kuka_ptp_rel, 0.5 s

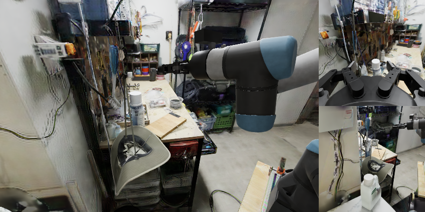R joints -163 -101 135 -202 -109 9, 459 193 419, 98 -4 -20, -6 -99 -8, 78. Camera 152 552 511, 63 -64 -44, -71 -70 -1

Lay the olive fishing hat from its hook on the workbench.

PTP_REL {A1 2.69, A2 6.11, A3 -2.61, A4 -3.86, A5 -3.40, A6 0.52}
GRIP(71.2)
